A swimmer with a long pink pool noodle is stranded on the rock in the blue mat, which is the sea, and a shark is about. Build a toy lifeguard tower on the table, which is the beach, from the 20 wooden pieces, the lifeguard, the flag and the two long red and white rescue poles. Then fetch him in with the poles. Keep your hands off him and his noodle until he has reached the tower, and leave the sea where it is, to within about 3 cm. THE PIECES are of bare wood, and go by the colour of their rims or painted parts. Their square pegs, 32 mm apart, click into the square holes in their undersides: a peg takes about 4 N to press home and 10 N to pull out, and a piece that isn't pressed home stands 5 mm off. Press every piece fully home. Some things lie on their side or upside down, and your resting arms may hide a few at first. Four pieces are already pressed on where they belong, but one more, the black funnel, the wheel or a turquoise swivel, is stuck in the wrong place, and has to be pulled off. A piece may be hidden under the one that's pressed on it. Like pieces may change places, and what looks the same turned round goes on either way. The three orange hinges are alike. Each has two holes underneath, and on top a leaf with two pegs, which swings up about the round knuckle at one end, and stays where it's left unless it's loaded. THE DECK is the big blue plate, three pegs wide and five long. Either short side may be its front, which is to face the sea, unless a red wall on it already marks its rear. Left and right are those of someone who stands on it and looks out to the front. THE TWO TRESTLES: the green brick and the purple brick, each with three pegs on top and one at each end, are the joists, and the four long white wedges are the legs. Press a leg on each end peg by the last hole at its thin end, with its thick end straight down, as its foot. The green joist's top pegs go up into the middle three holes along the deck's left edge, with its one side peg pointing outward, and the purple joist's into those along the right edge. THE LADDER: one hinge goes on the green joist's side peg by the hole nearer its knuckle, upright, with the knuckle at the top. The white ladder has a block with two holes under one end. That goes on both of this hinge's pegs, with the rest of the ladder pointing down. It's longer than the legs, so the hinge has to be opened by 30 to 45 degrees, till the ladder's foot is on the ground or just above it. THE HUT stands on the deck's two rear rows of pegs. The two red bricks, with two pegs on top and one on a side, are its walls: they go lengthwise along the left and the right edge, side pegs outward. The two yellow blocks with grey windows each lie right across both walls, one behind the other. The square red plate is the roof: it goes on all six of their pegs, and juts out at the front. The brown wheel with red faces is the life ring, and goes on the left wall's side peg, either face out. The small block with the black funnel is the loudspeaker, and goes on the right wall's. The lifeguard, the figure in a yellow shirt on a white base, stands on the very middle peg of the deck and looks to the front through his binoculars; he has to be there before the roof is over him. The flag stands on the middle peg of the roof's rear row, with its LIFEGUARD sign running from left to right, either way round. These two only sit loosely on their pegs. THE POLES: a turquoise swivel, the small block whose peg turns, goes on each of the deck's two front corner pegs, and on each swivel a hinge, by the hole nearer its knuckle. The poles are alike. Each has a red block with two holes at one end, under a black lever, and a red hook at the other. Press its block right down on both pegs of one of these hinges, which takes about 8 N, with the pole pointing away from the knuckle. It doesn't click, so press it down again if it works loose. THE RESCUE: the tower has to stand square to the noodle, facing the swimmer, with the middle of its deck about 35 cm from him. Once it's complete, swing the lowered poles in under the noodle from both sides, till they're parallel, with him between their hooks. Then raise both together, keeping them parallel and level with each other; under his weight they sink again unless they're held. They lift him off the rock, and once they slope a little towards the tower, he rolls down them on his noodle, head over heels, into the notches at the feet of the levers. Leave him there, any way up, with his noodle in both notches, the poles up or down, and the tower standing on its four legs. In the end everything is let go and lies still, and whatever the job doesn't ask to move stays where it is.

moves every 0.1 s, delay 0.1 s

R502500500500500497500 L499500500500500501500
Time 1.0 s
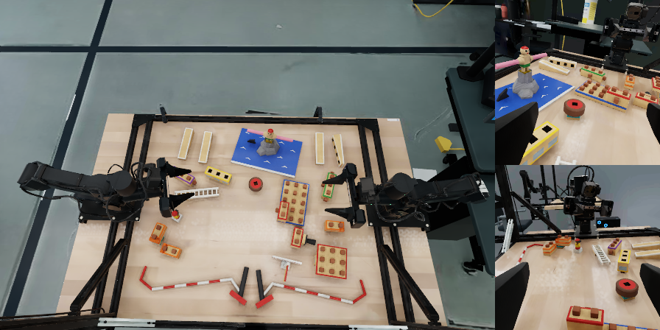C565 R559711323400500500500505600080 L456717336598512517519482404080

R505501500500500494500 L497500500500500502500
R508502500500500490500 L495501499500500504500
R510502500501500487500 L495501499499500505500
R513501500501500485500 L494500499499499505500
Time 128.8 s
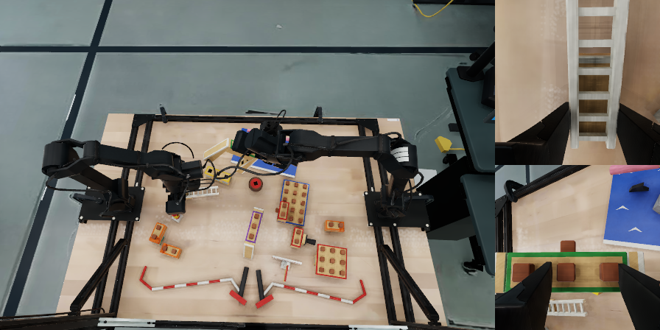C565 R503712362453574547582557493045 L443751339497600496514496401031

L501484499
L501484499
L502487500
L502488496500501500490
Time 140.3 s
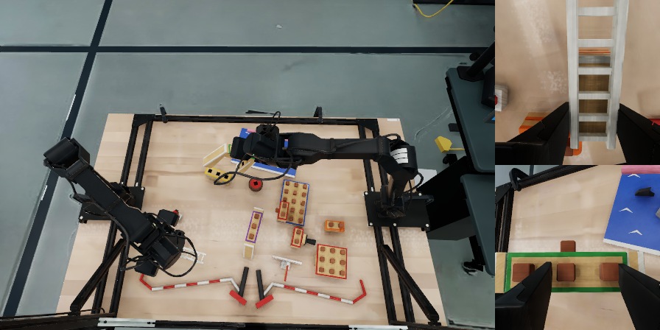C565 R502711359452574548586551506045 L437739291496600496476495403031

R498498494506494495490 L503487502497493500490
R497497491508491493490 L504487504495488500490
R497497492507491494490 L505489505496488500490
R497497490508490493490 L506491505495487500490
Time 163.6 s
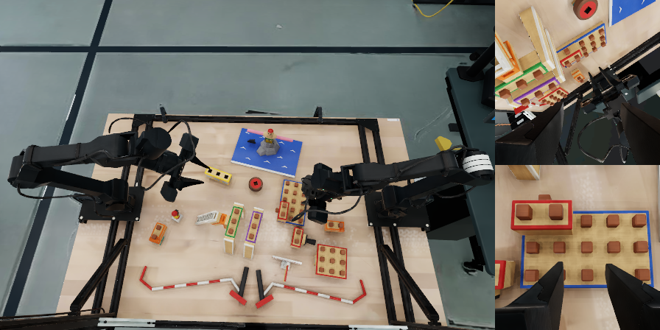C565 R551740331451587510521500598028 L470697335581559501533453582042

R501506500
R501506500
R501505500
R501505501
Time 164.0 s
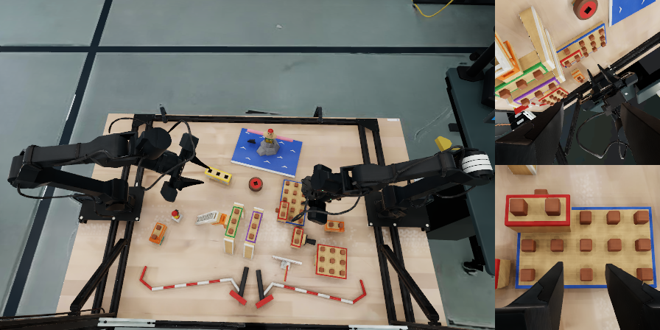C565 R551742331451587510521500598028 L470697335581559501533453582042

R501504501
R500502500
hold
hold
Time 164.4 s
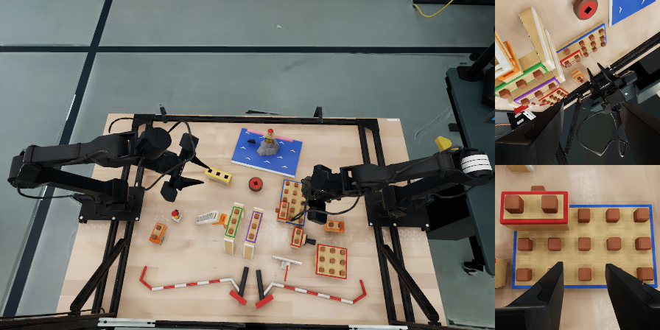C565 R551743332451587510521500598028 L470697335581559501533453582042

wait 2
R496507501
R493514501
R491517501
R491516502500499500500
R493512501
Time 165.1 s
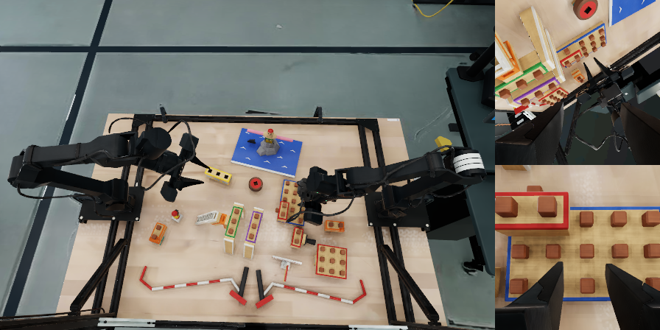C565 R548748332451587510520500598028 L470697335581559501533453582042

R495510501
R496508501
R496508501
R497506501
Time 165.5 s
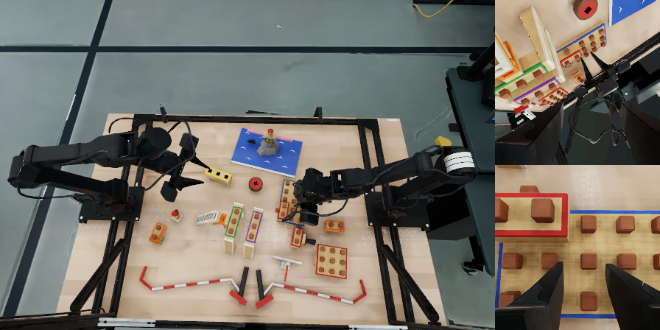C565 R546752332451587509519500598028 L470697335581559501533453582042

R498504500
R499504501
R499504501
R498504501
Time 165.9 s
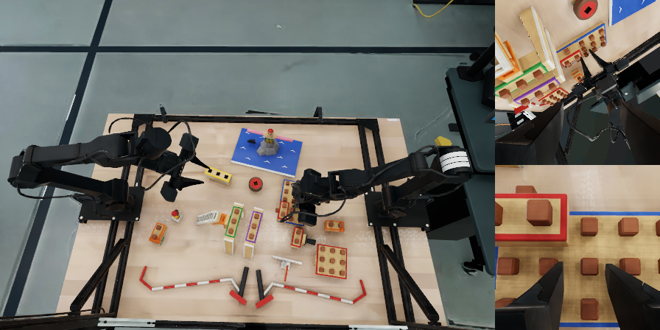C565 R545754333451587510520500598028 L470697335581559501533453582042

R498505500
R499504500
R499502500500500500472
R500500500500500500472
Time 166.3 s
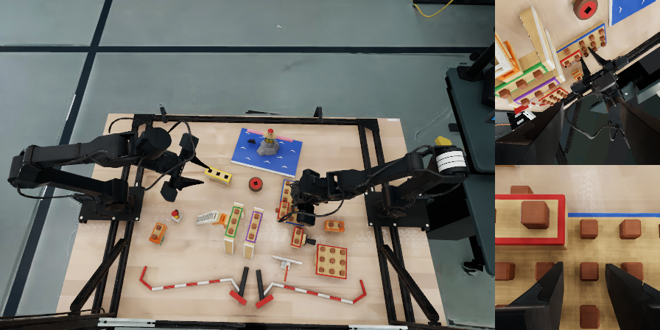C565 R544755333451587510520500598022 L470697335581559501533453582042

R501500500500500500485
R501501500500500500488
R500500500500500500488
R500500500500500500488
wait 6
R500492500
R500483500
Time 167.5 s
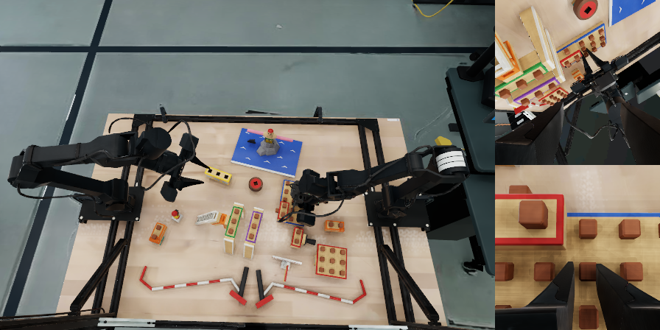C565 R545755333451587510520500598013 L470697335581559501533453582042

R497470500
R494462500
R490453499
R487448498
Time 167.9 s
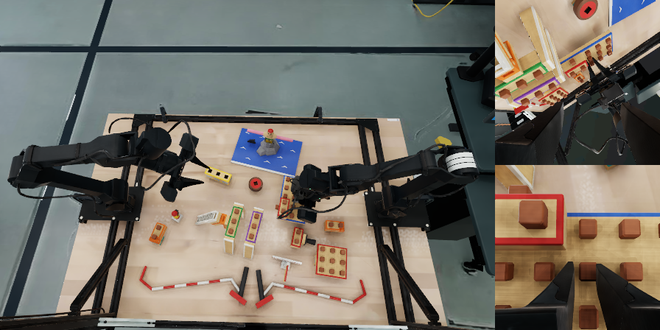C565 R543743333451587510519500598013 L470697335581559501533453582042

R483444496
R482445494
R479447491501501501490
R476449489501502502490
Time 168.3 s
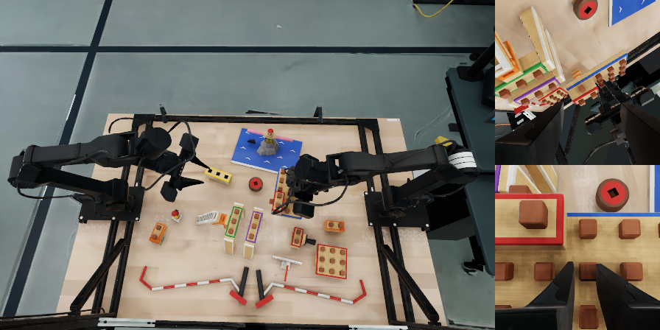C565 R536722331451587509519500598013 L470697335581559501533453582042

R470454485
R465458481500502502490
R466471481
R470481481500501502490
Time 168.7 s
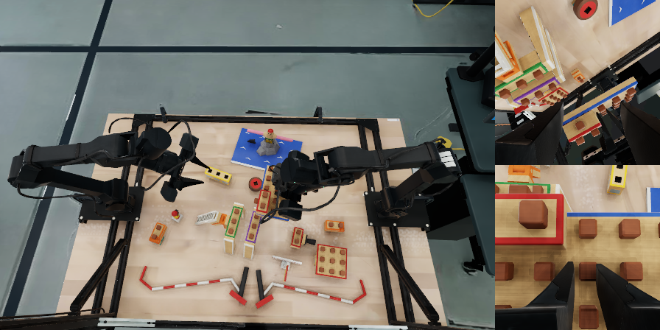C565 R524704324449586511521500598013 L470697335581559501533453582042

R471486481
R482491488
R482496486500501502490
R477501481500502502490
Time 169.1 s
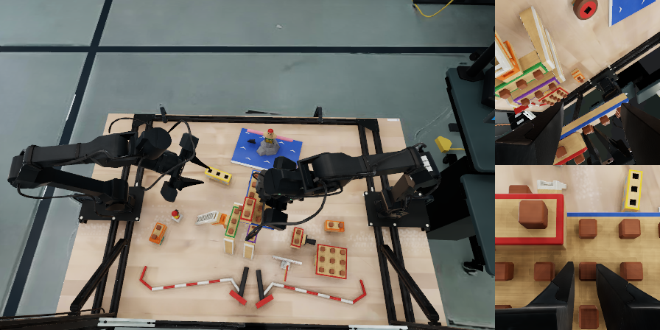C565 R513700317449585512522499598013 L470697335581559501533453582042

R471500476500502502490
R482499485
R487510489
R487520488500501502490
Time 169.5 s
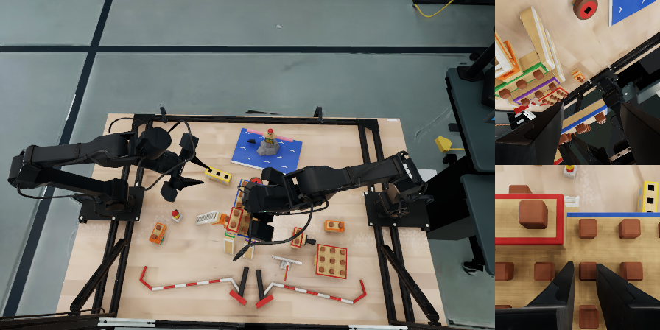C565 R505701310447584513524500597013 L470697335581559501533453582042

R486524485
R490517489
R496513496
R499513499
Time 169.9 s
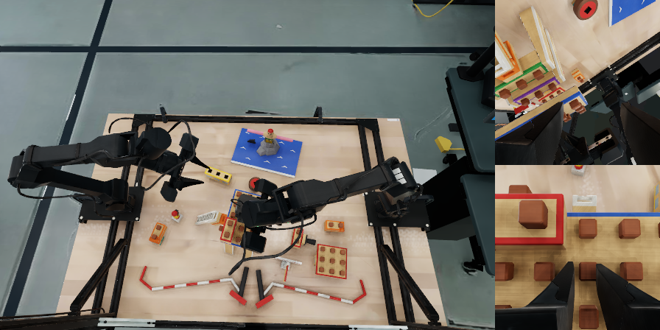C565 R501710305447583513524500597013 L470697335581559501533453582042

R500512500
R500509500
R500507500
R500505500
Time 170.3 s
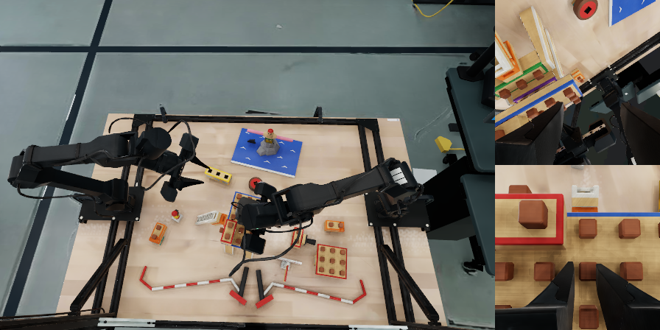C565 R501715305447584513524500597013 L470697335581559501533453582042

R500504500
R499504500
R500504500
R500504500
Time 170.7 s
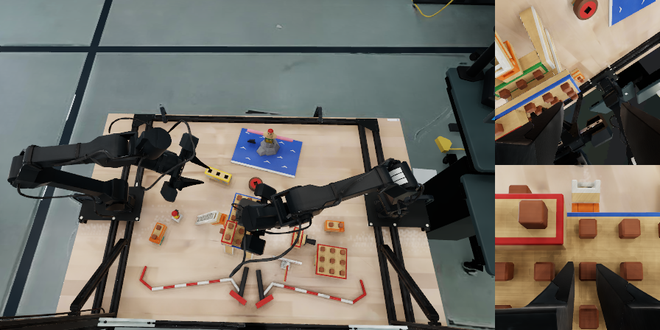C565 R501717305447584513524500597013 L470697335581559501533453582042

R500503500
hold
hold
hold
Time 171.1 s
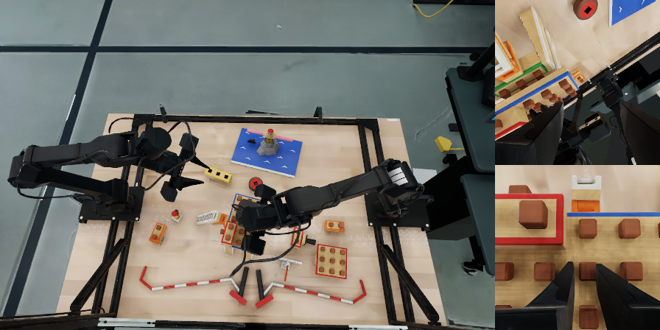C565 R501718305447583513524500597013 L470697335581559501533453582042

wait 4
R500501501500501501490
R499503502
R499504501
R500503501
R500504500
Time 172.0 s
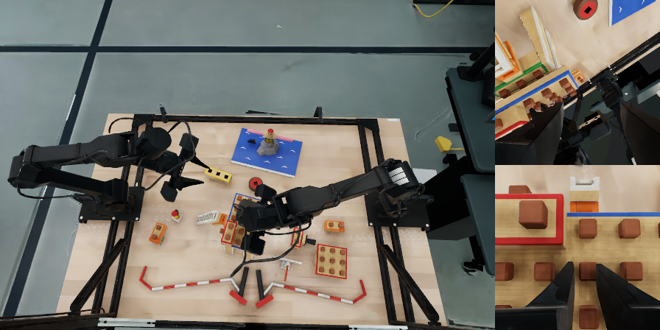C565 R501719306446583514525500597013 L470697335581559501533453582042

R500503500
R499503500
R500503500
R500501499
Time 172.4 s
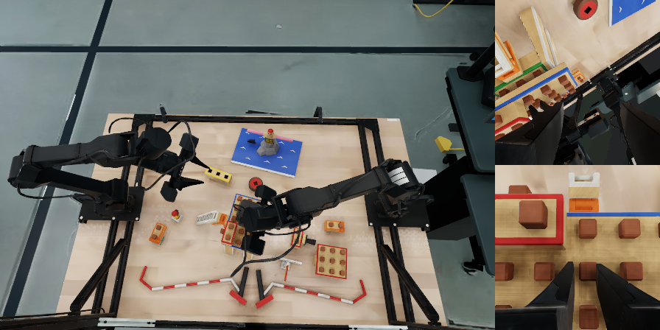C565 R501720306446583514525500597013 L470697335581559501533453582042

R500502499
R500502499
R500503499
R499503499499500499490
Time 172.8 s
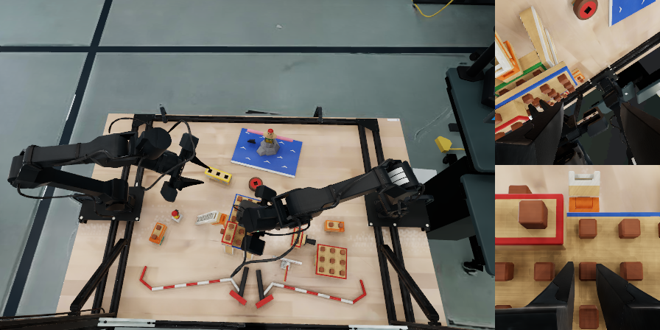C565 R501721306446583514525500597013 L470697335581559501533453582042

R499502500499500498490
R498502500499500496490
R499503500499500494490
R499502500499500496490
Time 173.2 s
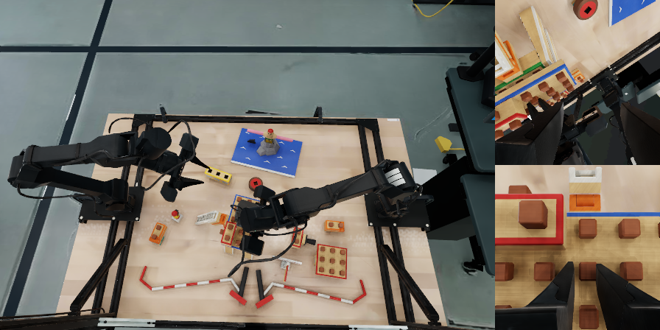C565 R501721306449585513525500597013 L470697335581559501533453582042

hold
hold
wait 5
R500503499
R500506500
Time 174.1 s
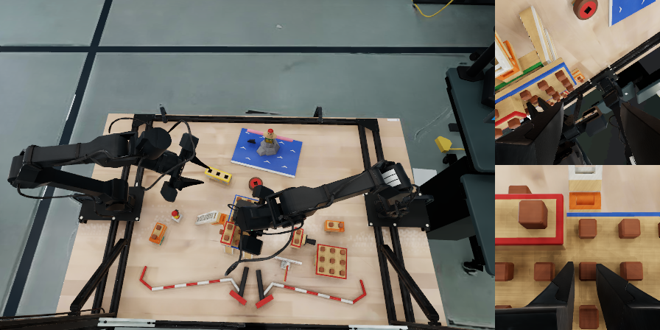C565 R501722306451586513525500597013 L470697335581559501533453582042

R502509501500500498490
R503510500
R504512500500500496490
R505514500501500495490
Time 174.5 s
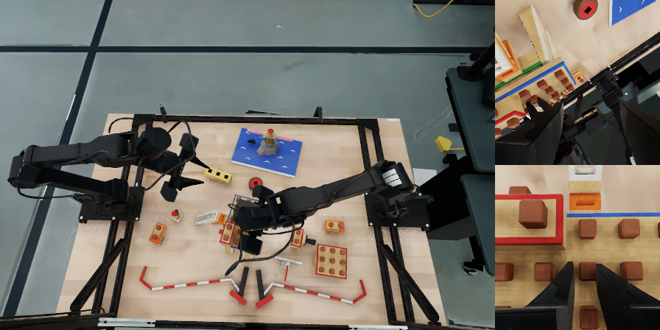C565 R500722306450585513526501597013 L470697335581559501533453582042

R505515501501500495490
R505517500500500495490
R506519500501500495490
R507520501501500494490
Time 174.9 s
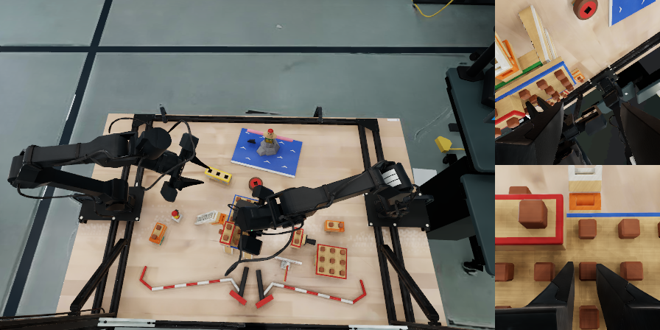C565 R500722306450585513526501597013 L470697335581559501533453582042

R507521501501500493490
R507521501501499493490
R507520500501499494490
R508522501501500493490
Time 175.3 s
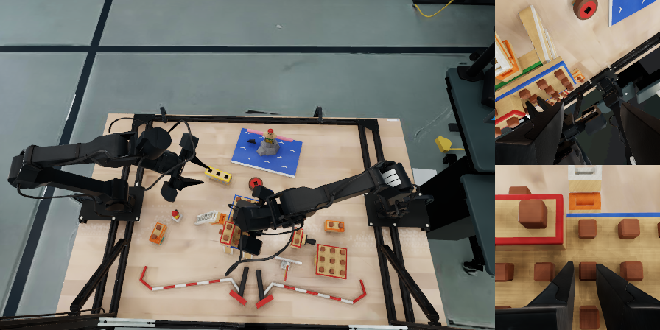C565 R500722306450585513526501597013 L470697335581559501533453582042

R509524501501500492490
R509524501501500492490
R500500500500500500490
R500500500500500500490
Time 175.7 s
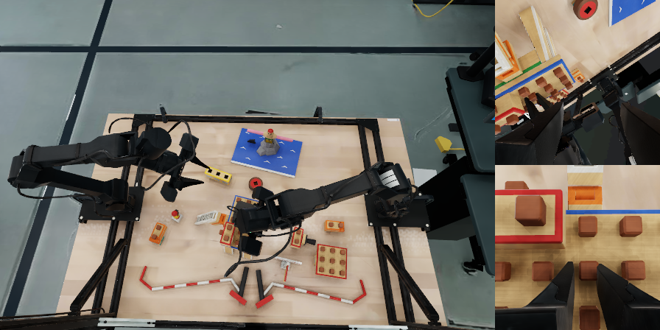C565 R501724306452586513526499597013 L470697335581559501533453582042

R500505500
R501503500
R501504500
R502505500
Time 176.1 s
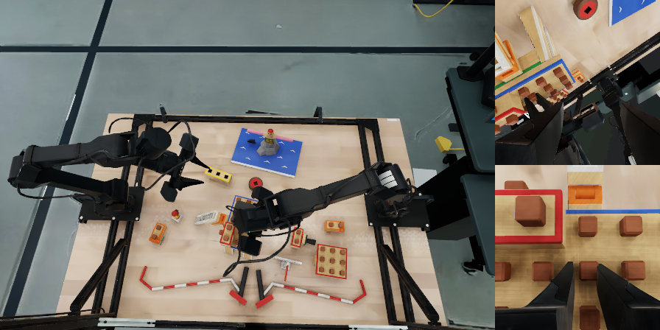C565 R501724306453587513526499597013 L470697335581559501533453582042

R503508500
R504511500500500497490
R505513500501500496490
R505514501501500495490
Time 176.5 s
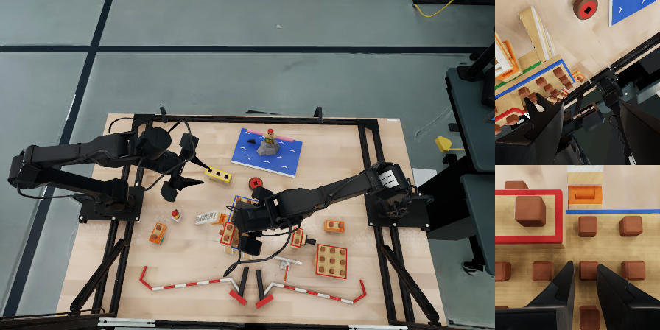C565 R501724306452587513526499597013 L470697335581559501533453582042

R505516501501500495490
R506517500500499495490
R507520501501500494490
R507520502501500494490
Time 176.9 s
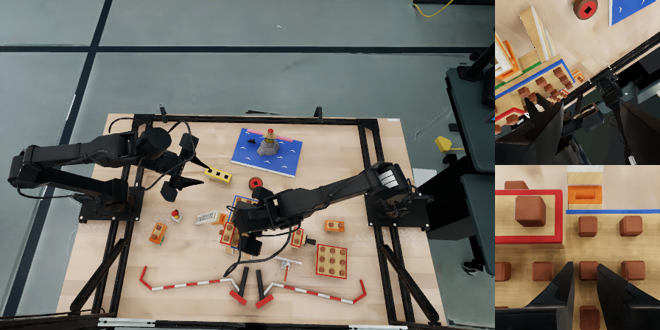C565 R501724306452587513526499597013 L470697335581559501533453582042

R507520500500500494490
R508521501501500493490
R508520502501500493490
R509522502501500493490
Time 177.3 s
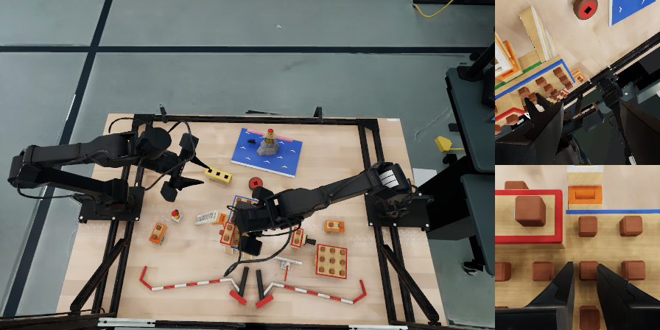C565 R501724306452587513526500597013 L470697335581559501533453582042

R510524501501499493490
R511527501501499492490
R510526501501499492490
R510524502501500492490
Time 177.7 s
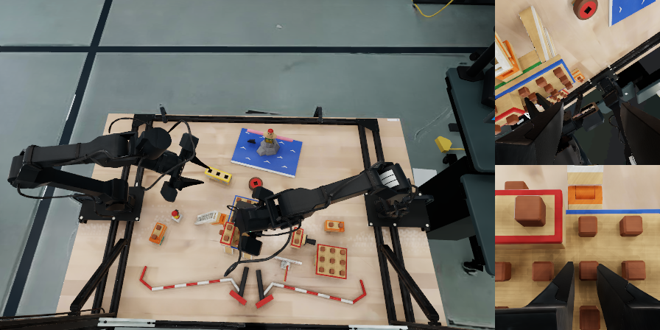C565 R501724306452587513526500597013 L470697335581559501533453582042

R508518502501500494490
R505512501501500496490
R504508500500500497490
R502502500500500499490
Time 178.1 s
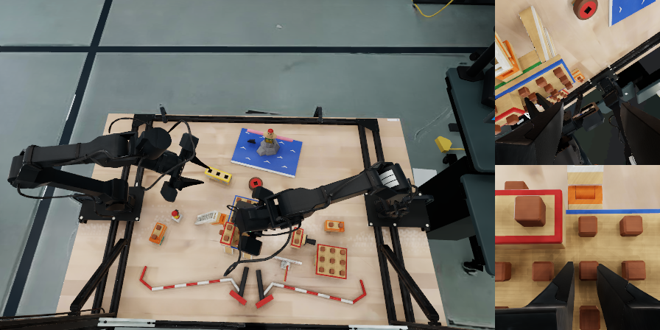C565 R501724306452587513526500597013 L470697335581559501533453582042

R501499501500500500490
R500498500500500500490
R500498500500500500490
R498493500500500502490
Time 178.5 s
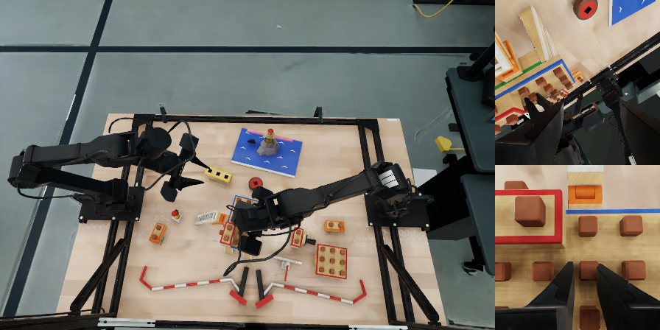C565 R501724306453587513526500597013 L470697335581559501533453582042

R499496499
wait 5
R500499500500500500515
R500500500500500500515
R500500500500500500512
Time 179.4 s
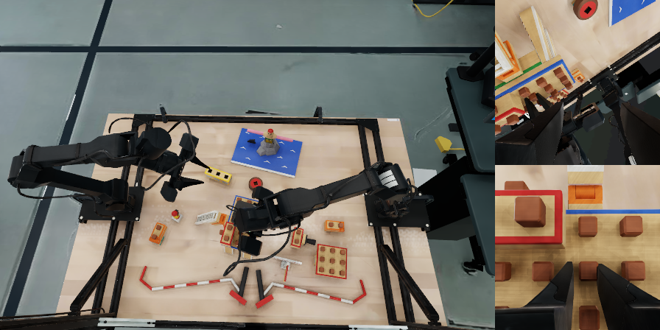C565 R501724306453587513526500597020 L470697335581559501533453582042

hold
hold
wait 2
R504494499
R508487498
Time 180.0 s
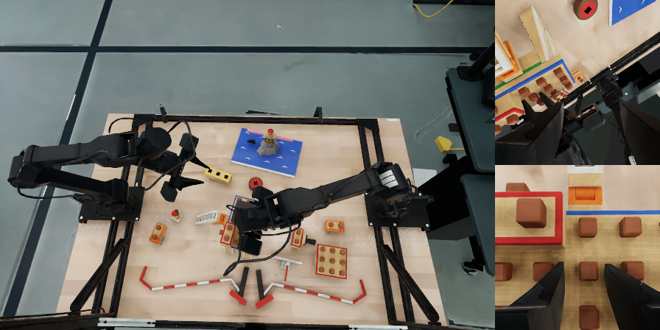C565 R501724306453587513526500597027 L470697335581559501533453582042

R513477496
R517472495
R526482491
R532493487
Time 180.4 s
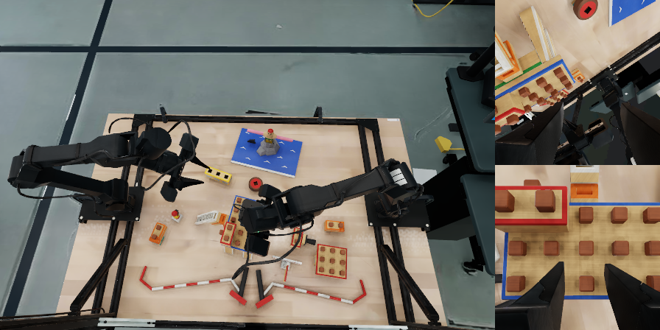C565 R507715304453587513526500597027 L470697335581559501533453582042

R531500487499500499500
R530506489
R531511491
R532514492
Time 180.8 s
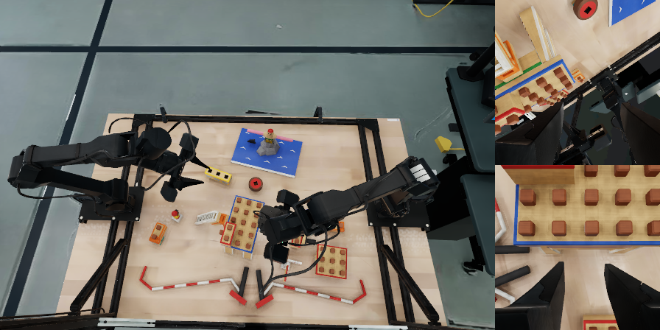C565 R519716299454588512525500597027 L470697335581559501533453582042

R531514493
R531516495500500500500
R531517496
R530519498500499499540
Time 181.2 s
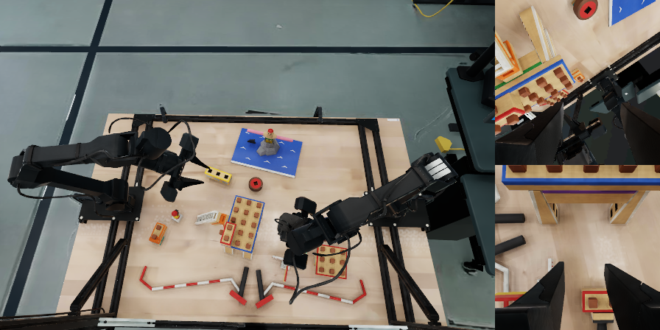C565 R532722297454588512525500597027 L470697335581559501533453582042

R530521499500499500540
R528521500500500500540
R526523502500500500521
R523522503500500500509
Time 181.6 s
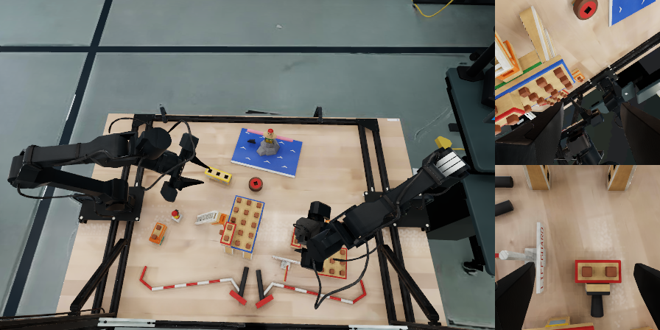C565 R545731296454588512525499597078 L470697335581559501533453582042

R519521504
R515516503
R508514503
R503513502
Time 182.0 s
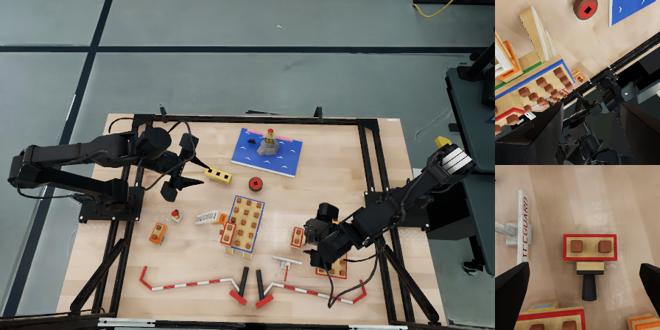C565 R551738298454588513524499597080 L470697335581559501533453582042

R500511502
R500509501
R500507501
R500506501
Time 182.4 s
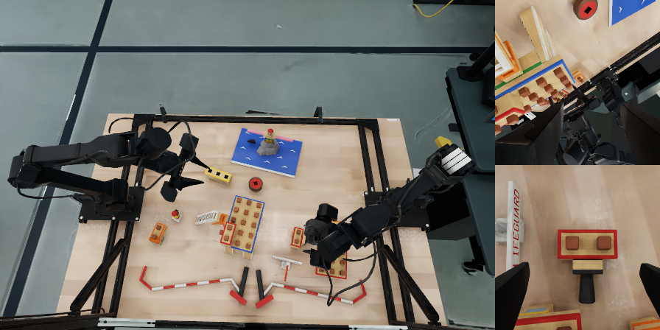C565 R552742299453588512525499597080 L470697335581559501533453582042

R500506501
R500505501
R501505501
R501505501
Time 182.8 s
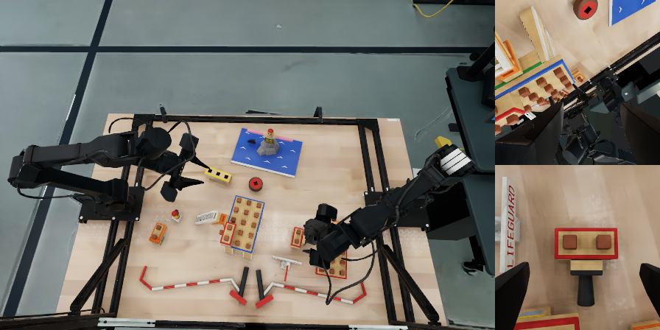C565 R552744299453588513525499597080 L470697335581559501533453582042

R500503500
hold
hold
hold
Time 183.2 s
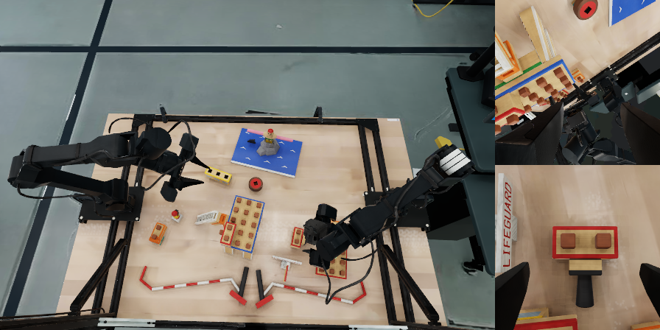C565 R552745299454588513525499597080 L470697335581559501533453582042

hold
R496506501
R491513503500500502500
R490517503
R491516502
R493511502
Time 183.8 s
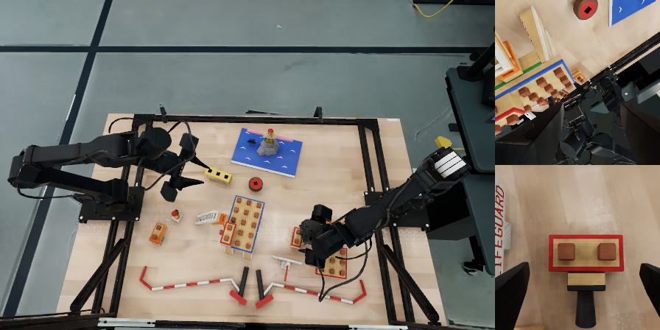C565 R549750300452587512525500597080 L470697335581559501533453582042

R495509501
R496509501
R496508501
R497506501
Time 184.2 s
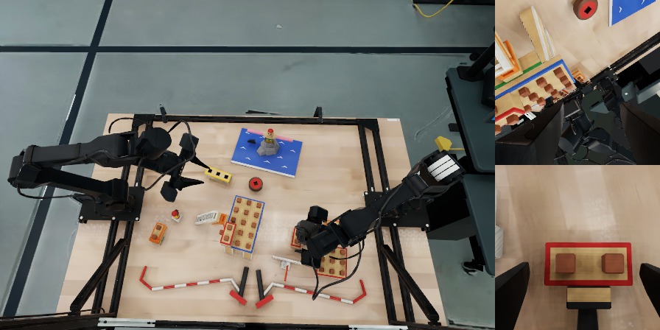C565 R546754301452587512525500597080 L470697335581559501533453582042

R498503501
R498503500
R498504500
R498504500
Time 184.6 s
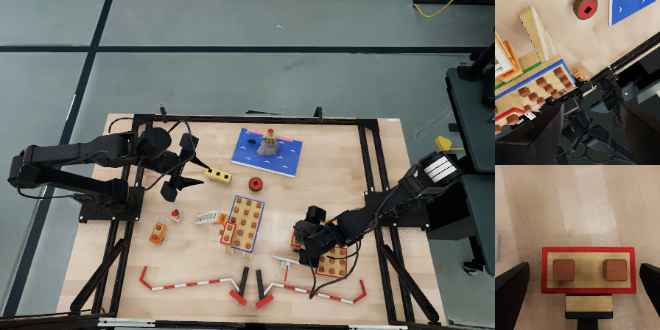C565 R545755301452587512525500597080 L470697335581559501533453582042

R498505501
R498503501
R499502501500500500460
R500500500500500500460
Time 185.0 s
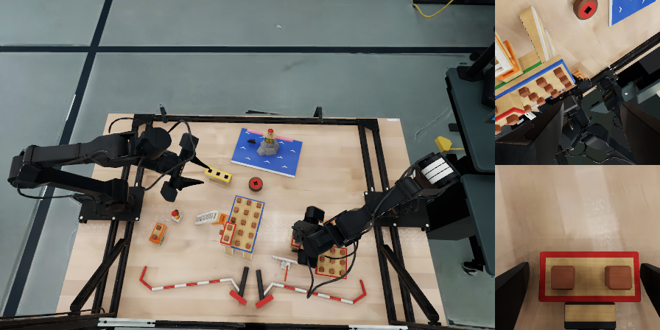C565 R545757301452587512525500597074 L470697335581559501533453582042

R500500500500500500460
R500500500500500500460
R500500500500500500460
R500500500500500500460
